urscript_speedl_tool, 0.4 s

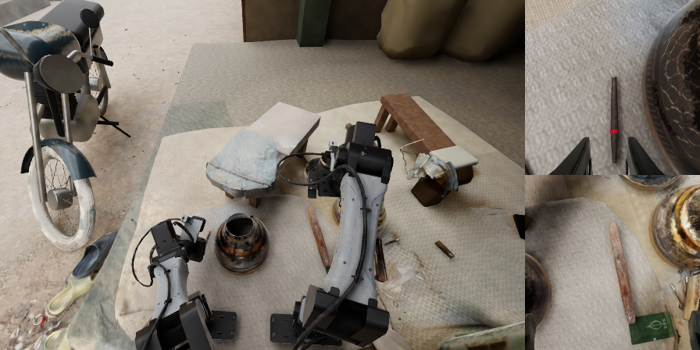R 189 490 388, 2 89 46, 100 0 -5, 98. L -215 744 365, 15 74 66, 97 1 -23, 24. Camera 802, 0 74 67, 100 -1 0

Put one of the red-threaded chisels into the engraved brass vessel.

speedl(in_tool([0.000, 0.000, 0.000, 0.00, 0.00, 0.00]), a=5) # right
rq_move(0) # right
speedl(in_tool([-0.021, -0.001, 0.023, 0.00, 0.01, 0.00]), a=5) # left
rq_move(193) # left
